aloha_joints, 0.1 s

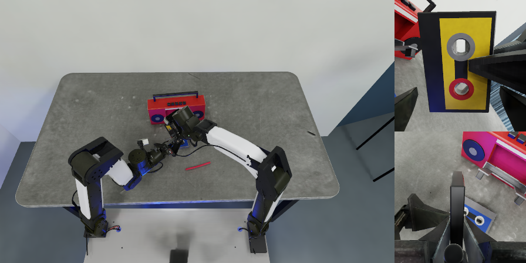R joints 46 97 79 -33 3 2, 330 19 175, 46 42 -78, 67 -74 0, 12. L joints -38 108 23 86 8 -48, 316 18 138, 69 -72 -1, -46 -45 77, 86. Camera -199 -42 981, 56 -3 -83, -1 -100 3
[-0.671, 1.889, 0.394, 1.503, 0.143, -0.846, 0.98, 0.809, 1.688, 1.381, -0.569, 0.055, 0.028, 0.14]

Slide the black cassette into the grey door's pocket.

[-0.663, 1.868, 0.346, 1.533, 0.151, -0.849, 1.00, 0.809, 1.688, 1.381, -0.570, 0.055, 0.028, 0.00]
